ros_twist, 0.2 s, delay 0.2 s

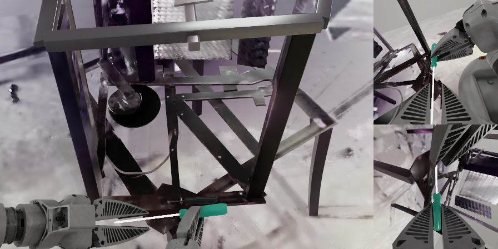R 391 -10 628, 86 -22 -46, 50 19 85, 18. L 386 101 620, 24 -77 -58, -95 -8 -29, 23. Camera 52 17 1448, 56 -1 -83, -2 -100 0

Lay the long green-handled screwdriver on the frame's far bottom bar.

right_twist: {linear: {x: 0.222, y: -0.018, z: 0.023}, angular: {x: 0.57, y: 0.10, z: -0.03}}
right_gripper: {position: 0.003}
left_twist: {linear: {x: -0.019, y: 0.182, z: 0.043}, angular: {x: 0.16, y: -0.02, z: 0.01}}
left_gripper: {position: 0.040}
